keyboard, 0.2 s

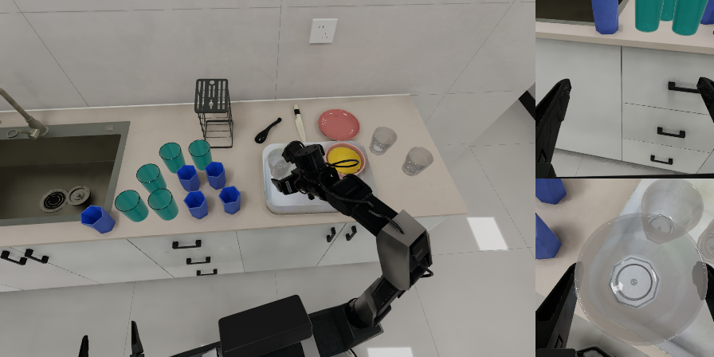R 72 689 437, -41 66 63, 84 0 55, 85. L -367 782 28, -29 2 96, 96 -1 29, 106. Camera 869, 2 85 52, 100 -2 0

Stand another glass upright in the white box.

R> a3 f27 s1 x41
